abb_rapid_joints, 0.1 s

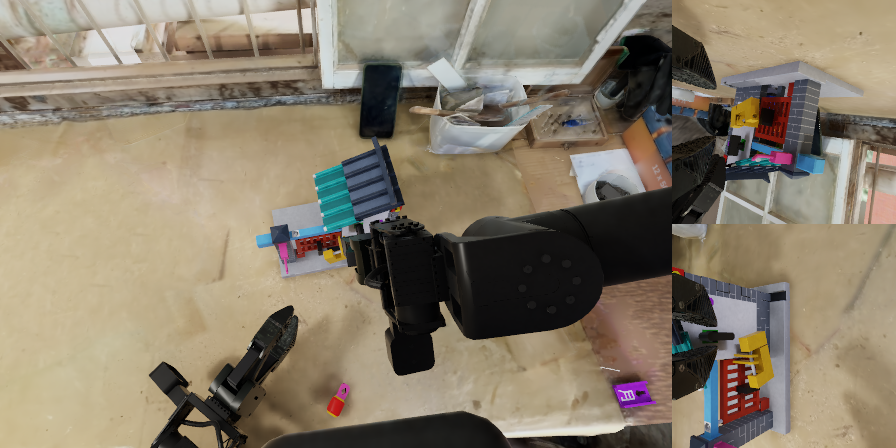R joints -108 -44 102 -140 26 3 80, 380 -46 157, 49 7 -87, -13 99 0, 20. L joints 44 66 -28 -147 118 -24 -17, 282 78 81, 79 -61 -10, 17 5 98, 45. Camera 164 16 718, 40 -3 -91, -7 -100 0
T_ROB_R: MoveAbsJ [-107.6,-44.0,101.6,-139.8,26.1,2.8,80.1], vmax, fine, tool0;
T_ROB_R: g_MoveTo 19.6;
T_ROB_L: MoveAbsJ [43.6,66.4,-28.0,-146.7,118.3,-24.5,-17.0], vmax, fine, tool0;
T_ROB_L: g_MoveTo 45.4;

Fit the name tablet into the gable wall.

T_ROB_R: MoveAbsJ [-107.6,-45.5,100.2,-139.9,22.9,3.8,79.7], vmax, fine, tool0;
T_ROB_R: g_MoveTo 19.4;
T_ROB_L: g_MoveTo 45.6;
